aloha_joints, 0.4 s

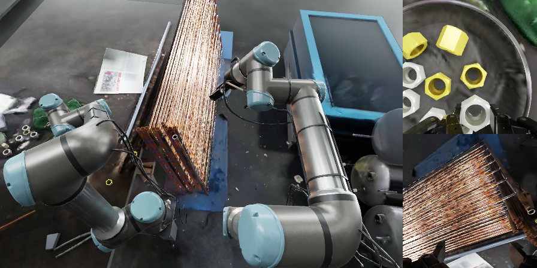R joints 95 -101 101 -108 -66 -51, 457 31 361, 26 43 -87, -86 50 -1, 87. L joints 130 -77 113 -126 -90 147, 309 677 61, 0 0 -100, 96 -29 0, 40. Camera -164 45 1037, 51 4 -86, 11 -99 2
[2.262, -1.351, 1.977, -2.195, -1.569, 2.559, 0.45, 1.650, -1.770, 1.764, -1.885, -1.149, -0.892, 1.00]

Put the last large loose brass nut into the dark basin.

[2.251, -1.282, 1.994, -2.282, -1.569, 2.555, 0.06, 1.650, -1.770, 1.764, -1.885, -1.149, -0.892, 1.00]
